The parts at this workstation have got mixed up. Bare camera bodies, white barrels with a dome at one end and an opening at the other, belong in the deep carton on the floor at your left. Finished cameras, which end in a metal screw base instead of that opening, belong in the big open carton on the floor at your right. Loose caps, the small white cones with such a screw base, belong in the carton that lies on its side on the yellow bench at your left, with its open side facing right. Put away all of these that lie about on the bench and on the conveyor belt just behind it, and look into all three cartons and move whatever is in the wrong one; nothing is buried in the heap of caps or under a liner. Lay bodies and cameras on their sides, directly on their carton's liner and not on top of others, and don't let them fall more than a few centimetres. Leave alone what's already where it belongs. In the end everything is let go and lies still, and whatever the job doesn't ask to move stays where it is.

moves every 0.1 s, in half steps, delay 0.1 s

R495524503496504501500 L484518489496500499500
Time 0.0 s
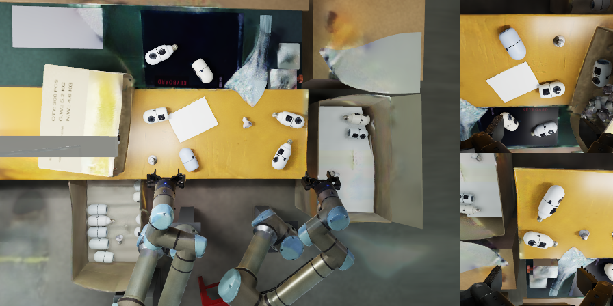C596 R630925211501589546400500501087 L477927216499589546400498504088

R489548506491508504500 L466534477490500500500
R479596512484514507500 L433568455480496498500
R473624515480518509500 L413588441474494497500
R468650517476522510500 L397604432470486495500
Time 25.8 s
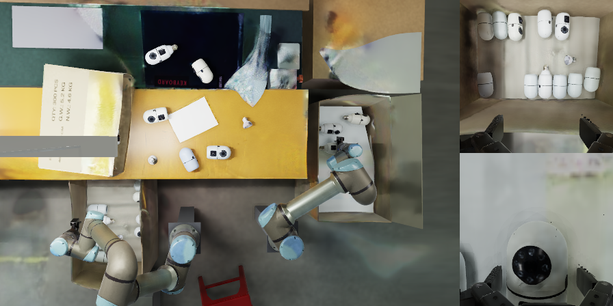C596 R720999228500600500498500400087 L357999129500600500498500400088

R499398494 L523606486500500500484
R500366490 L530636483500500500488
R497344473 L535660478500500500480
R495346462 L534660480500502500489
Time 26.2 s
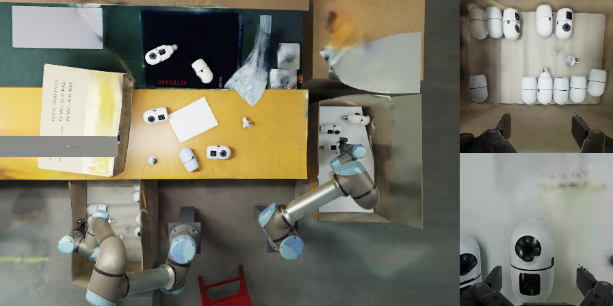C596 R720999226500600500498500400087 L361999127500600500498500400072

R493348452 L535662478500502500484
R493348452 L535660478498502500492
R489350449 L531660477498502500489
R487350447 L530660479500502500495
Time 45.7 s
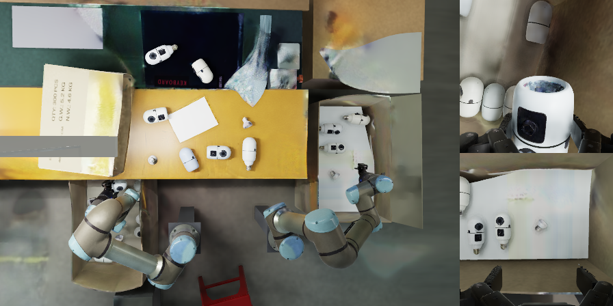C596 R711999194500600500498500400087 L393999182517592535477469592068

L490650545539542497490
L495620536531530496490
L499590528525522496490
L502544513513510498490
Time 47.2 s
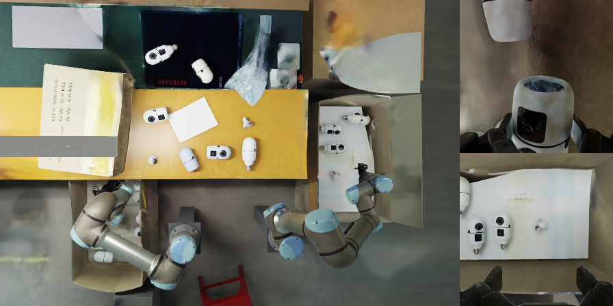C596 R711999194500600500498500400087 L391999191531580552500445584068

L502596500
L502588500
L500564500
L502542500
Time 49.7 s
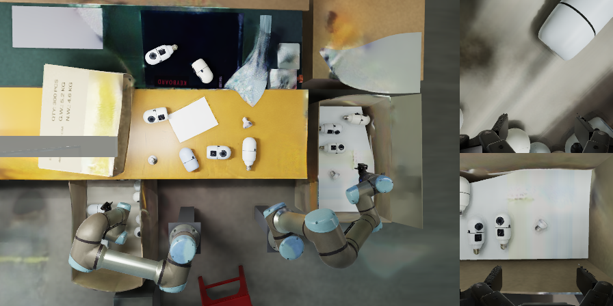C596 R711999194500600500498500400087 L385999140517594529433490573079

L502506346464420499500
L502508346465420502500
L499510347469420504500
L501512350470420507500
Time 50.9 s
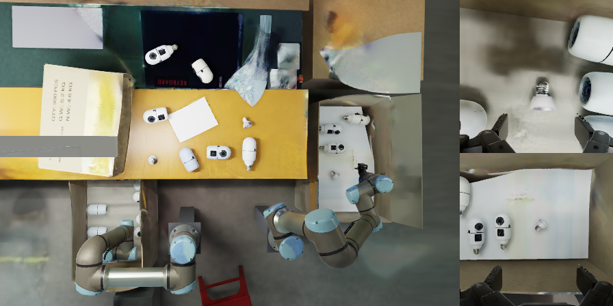C596 R711999194500600500498500400087 L385999090501600500400501493079

L496498499
hold
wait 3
L498514479500502500478
L495528460500504500478
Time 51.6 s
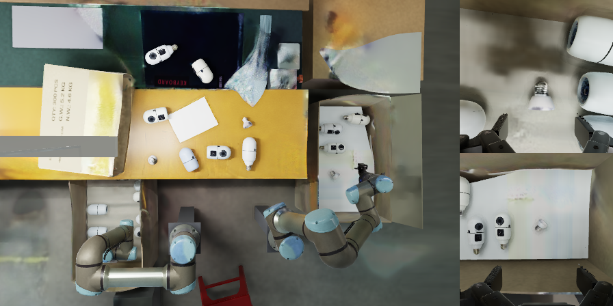C596 R711999194500600500498500400087 L385999090500600500400500493079

L495556448500504500466
L500572455500504500481
L503588474500502500488
L506590489
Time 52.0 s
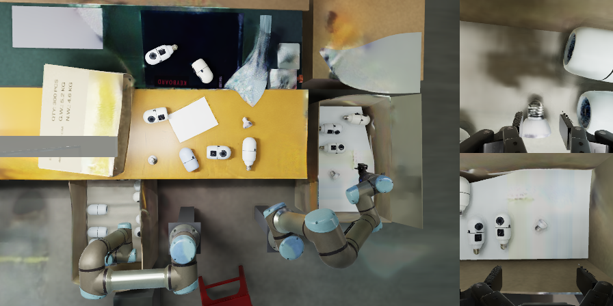C596 R711999194500600500498500400087 L383999082500600500400500495045

L506572501
L506550501
L506524501
L506516501
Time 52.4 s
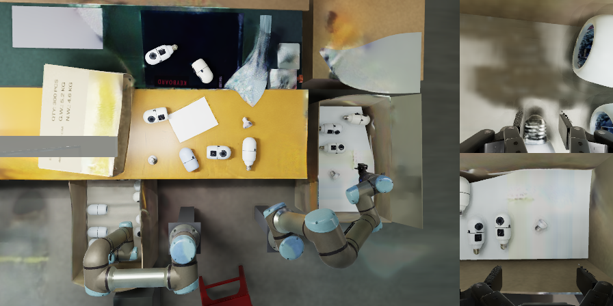C596 R711999194500600500498500400087 L383999082500600500400500495045

L506506501
L506504501
L506502501500500498460
L506502501500500498460
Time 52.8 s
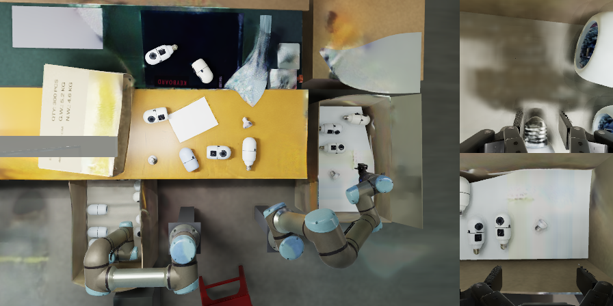C596 R711999194500600500498500400087 L383999082500600500400500495045

L504500501500500498460
L502500500500500500472
L502500500500500500474
L500500500500500500474
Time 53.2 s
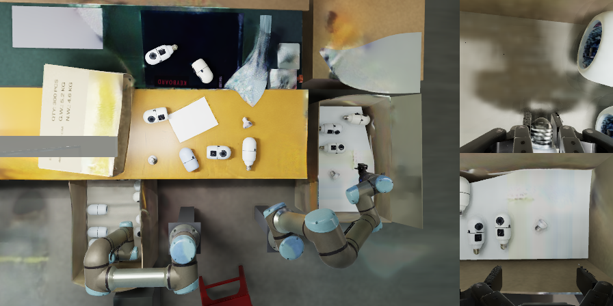C596 R711999194500600500498500400087 L384999082500600500400500495026

L502500500500500500474
hold
hold
hold
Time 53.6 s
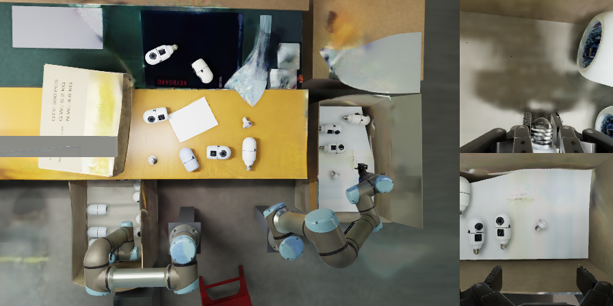C596 R711999194500600500498500400087 L384999082500600500400500495026

hold
L500474500
L500448500
L495396505
L490364512
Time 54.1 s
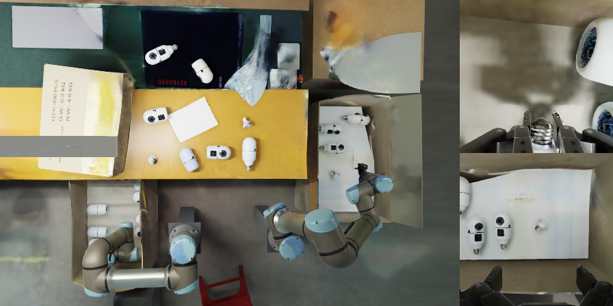C596 R711999194500600500498500400087 L384999082501600500400501495026

L488346534
L486352552
L490362575
L497364585
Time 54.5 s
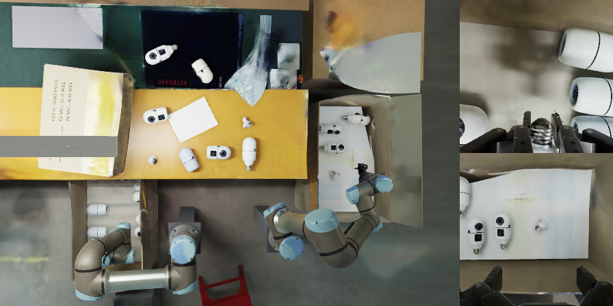C596 R711999194500600500498500400087 L383999089501600500400501495026

L503368594
L505368594
L507370597
L507370597
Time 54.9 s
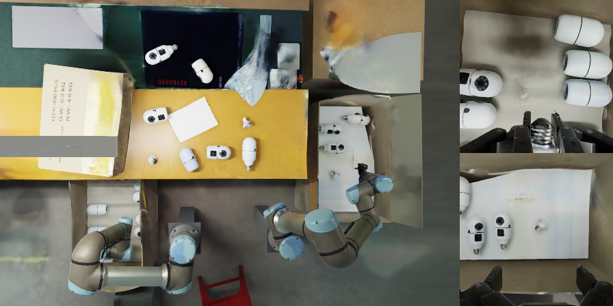C596 R711999194500600500498500400087 L384999105501600500400501495026

L508372599
L508372599
L512372600
L514372600
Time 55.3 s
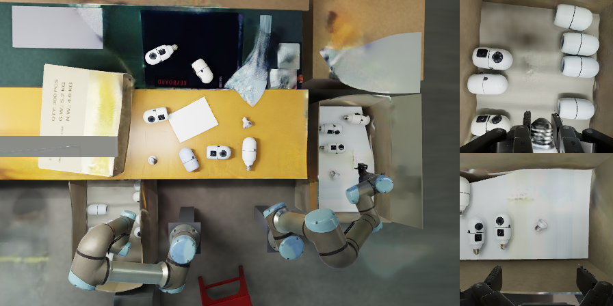C596 R711999194500600500498500400087 L386999123501600500400501495026

L520374599
L524376600
L531378599
L537378600
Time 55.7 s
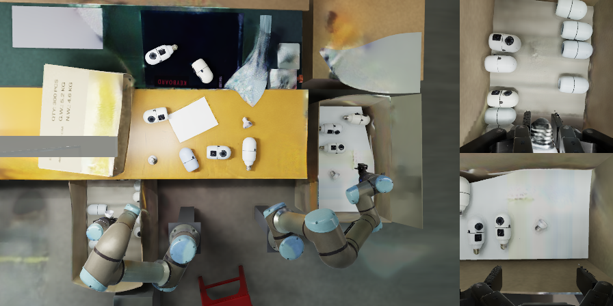C596 R711999194500600500498500400087 L390999141500600500400500495026

L547382598
L555384598
L572392595
L583398592
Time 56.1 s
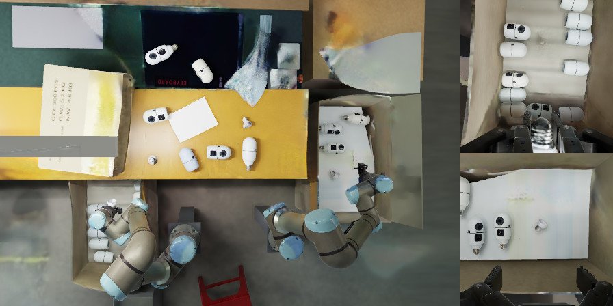C596 R711999194500600500498500400087 L399999159500600499400500495026

L596408589502496502490
L600412587501492504490
L597414593501476508490
L590414600502464513490
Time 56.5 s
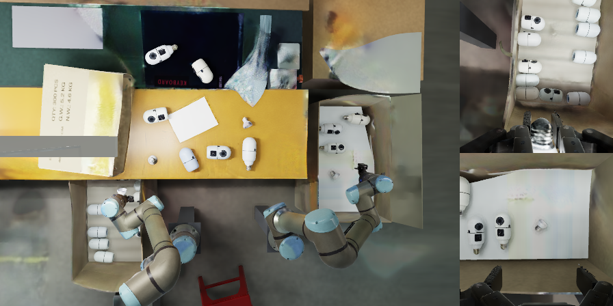C596 R711999194500600500498500400087 L416999175499600500400499492026

L574414609504444521490
L564414615509432526490
L542424615513420531490
L529434609519416532490
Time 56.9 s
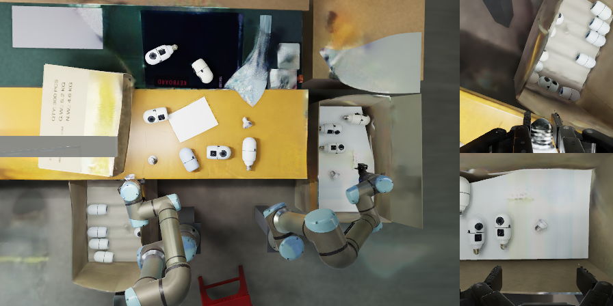C596 R711999194500600500498500400087 L430999194486599500411487457026

L501454604523416533490
L485466603526418533490
L447498600530422534490
L423520598532424536490
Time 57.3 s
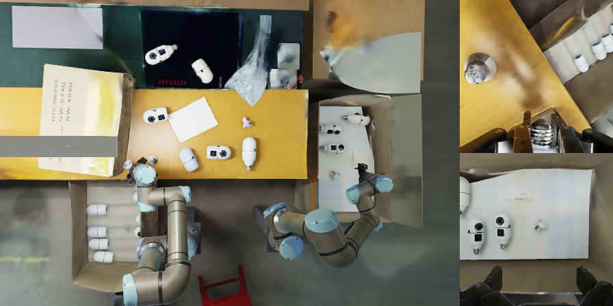C596 R711999194500600500498500400087 L430999213465594501448481417026

L394548588536430537490
L383558584536436535490
L394570558528458525490
L412572537518474515490
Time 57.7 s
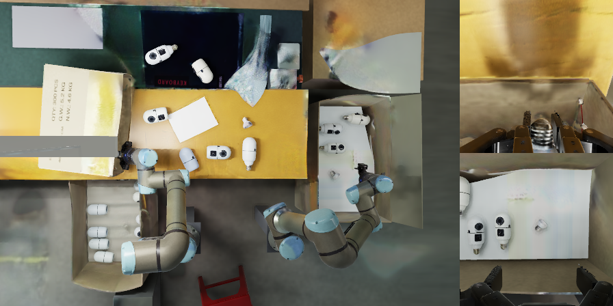C596 R711999194500600500498500400087 L412999228445584501491495401026

L445554512507490505490
L464536506
L486514501
L492508501
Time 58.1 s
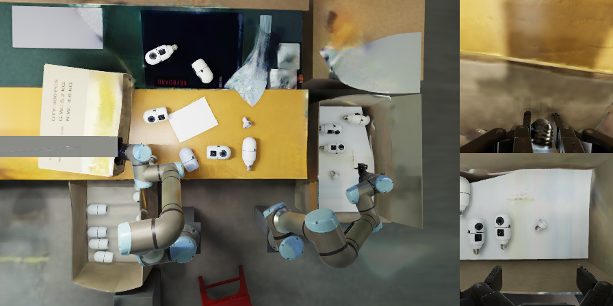C596 R711999194500600500498500400087 L402999231441581501499500400026

L498500502500500500514
L498500502500500500512
L500498502500500500512
L500498502500500500508
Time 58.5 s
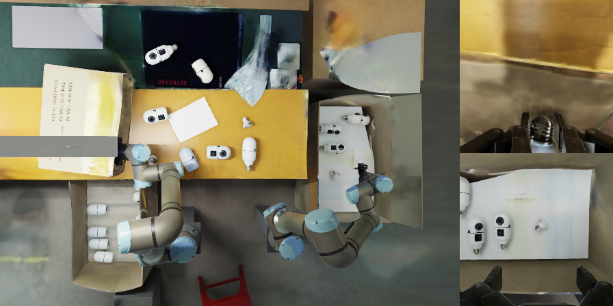C596 R711999194500600500498500400087 L402999231441581500499500400035

hold
hold
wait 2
L516476499
L533454500
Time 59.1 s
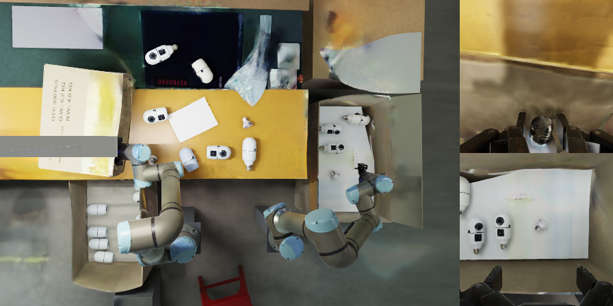C596 R711999194500600500498500400087 L402999231441581500499499400038

L575422491501500492510
L603410480499500484510
L639418464501500464518
L648438458499500449509
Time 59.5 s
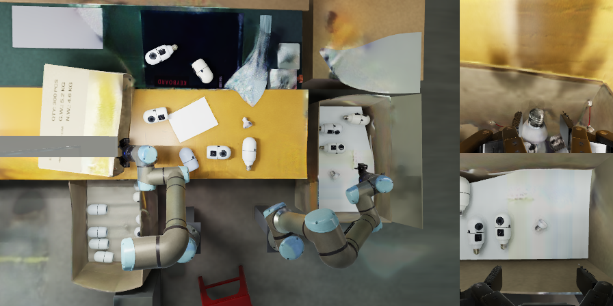C596 R711999194500600500498500400087 L416999229447585500499500400048

L657462452500500435508
L658472450499500429500
L630482459499500439500
L598488465499500451500
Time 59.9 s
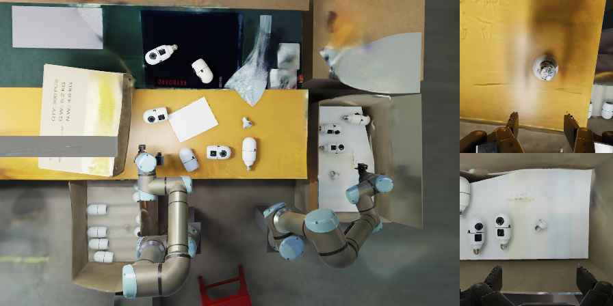C596 R711999194500600500498500400087 L444999221484599500499500400056

L548496482498500475500
L520500491500500490500
hold
hold
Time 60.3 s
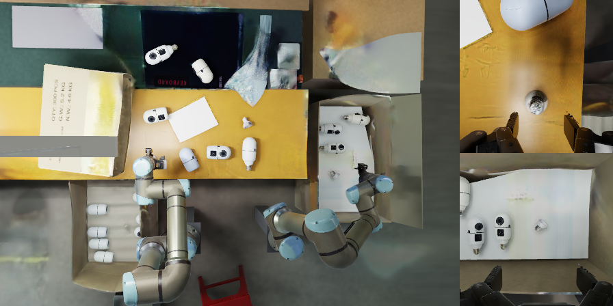C596 R711999194500600500498500400087 L453999218500600500499500400056

hold
hold
L504528499
L506554501
L506584501
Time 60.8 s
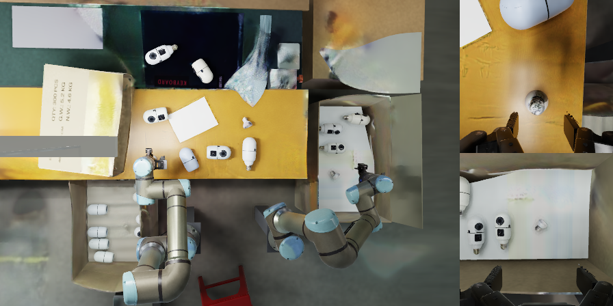C596 R711999194500600500498500400087 L453999218500600500499500400056

L502592500
L500576500
L500552500
L500526500
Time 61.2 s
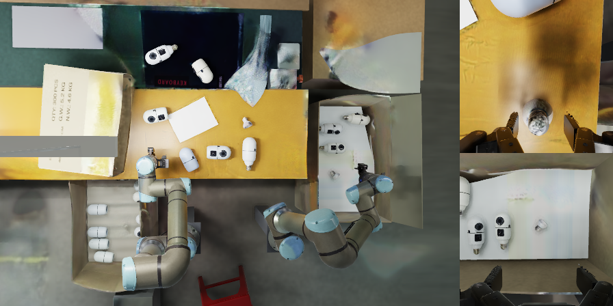C596 R711999194500600500498500400087 L454999218500600500499500400056

L500516498
L500506498
L500502500
L500500500500500500460
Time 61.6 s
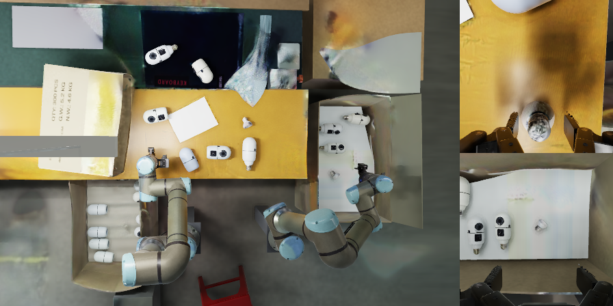C596 R711999194500600500498500400087 L454999218500600500499500400056

L500498500500500500460
L500498500500500500460
L500498500500500500461
L500498500500500500475
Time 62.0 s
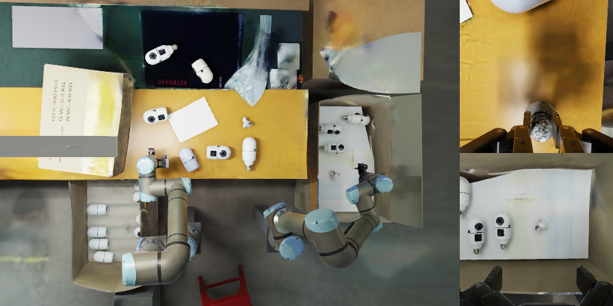C596 R711999194500600500498500400087 L454999218500600500499500400026

L500498500500500500475
L497472504500500502475
L495446505
L461416525502500523490
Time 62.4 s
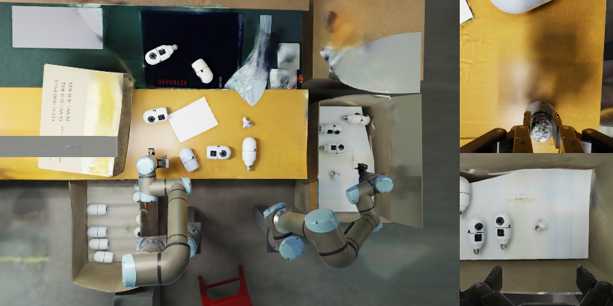C596 R711999194500600500498500400087 L453999218500600499499499400026

L431410542501500541490
L390430569502500567490
L371456580500500577490
L356492586501500584490
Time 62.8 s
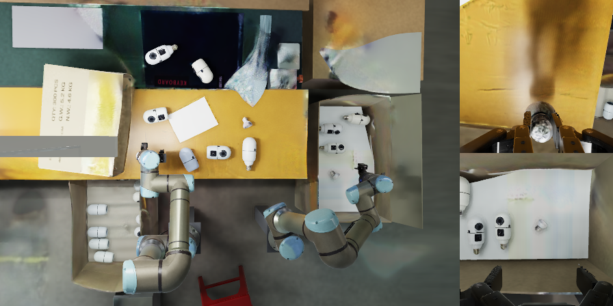C596 R711999194500600500498500400087 L440999227471596500499500400026

L356504586501500582490
L358530578500500565490
L359540572501500551490
L371556548499500528490
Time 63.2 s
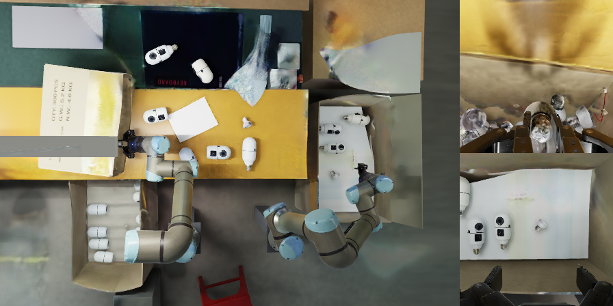C596 R711999194500600500498500400087 L414999242431572501499500400026

L389562528499500518490
L427550509
L455534504
L482514499
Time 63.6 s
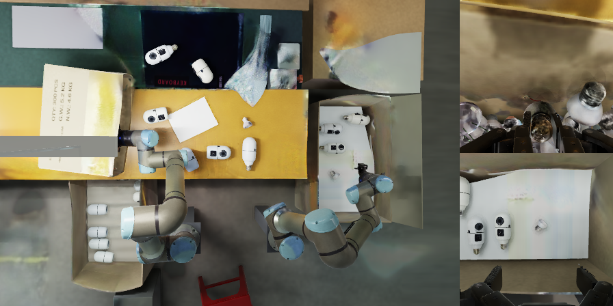C596 R711999194500600500498500400087 L396999247423564501499500400026

L490510500
L498504500500500500514
L498504498500500500512
L500502498500500500512
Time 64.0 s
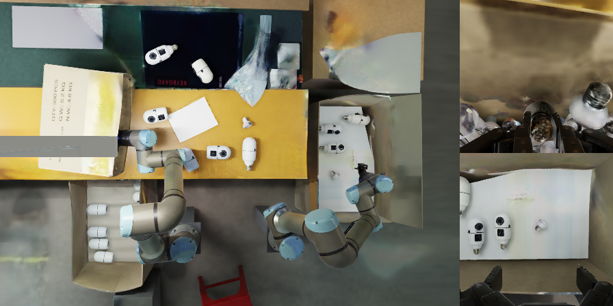C596 R711999194500600500498500400087 L394999248423564501499500400028

L498502498500500500507
hold
hold
hold
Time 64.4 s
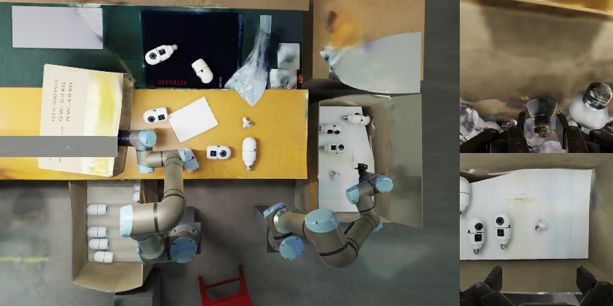C596 R711999194500600500498500400087 L394999247423564501499500400038

hold
L520484500
L541466499
L588442510502500490515
L614434521503498482515
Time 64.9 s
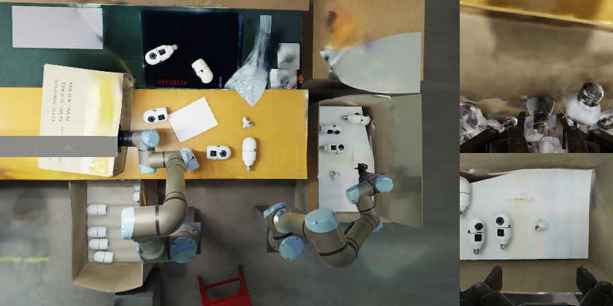C596 R711999194500600500498500400087 L399999247424564501499499400038

L641438540506494467539
L645450551508492457528
L649470564509488441535
L650482570511486431522
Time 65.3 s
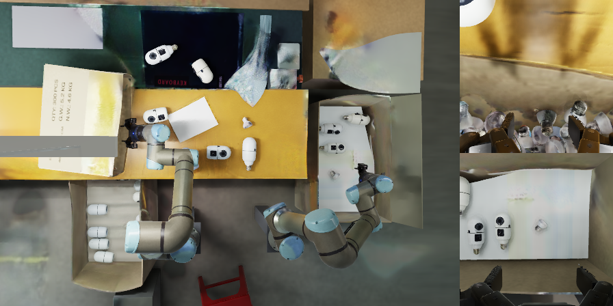C596 R711999194500600500498500400087 L423999254439579500503502400072

L646496578508480422510
L642506579507480418500
L612508567502482431500
L586506552501488447500
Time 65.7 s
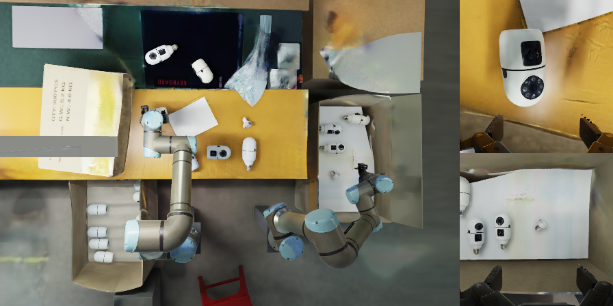C596 R711999194500600500498500400087 L449999267483599500516503401088

L542502526500494476500
L518500511500498490500
hold
hold
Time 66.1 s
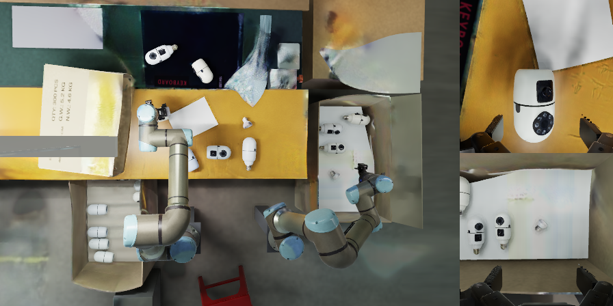C596 R711999194500600500498500400087 L457999272500600500520500402088

hold
hold
L507524507
L516548515
L516580513
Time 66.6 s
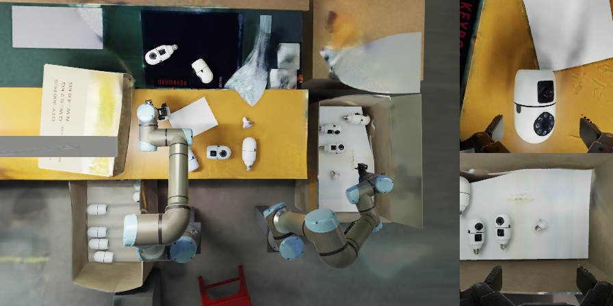C596 R711999194500600500498500400087 L458999273500600500520500402088

L511592506
L502578498
L502554498
L500526498
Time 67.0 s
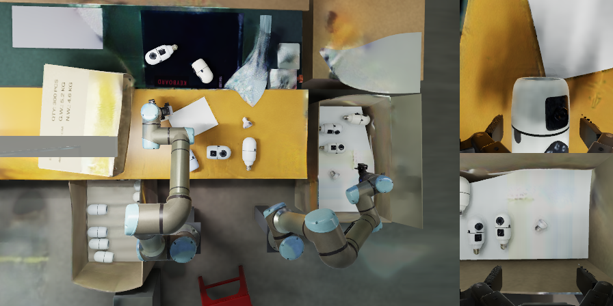C596 R711999194500600500498500400087 L459999274500600500520500402088

L500516498
L500506498
L500502498
L500500498500498500460
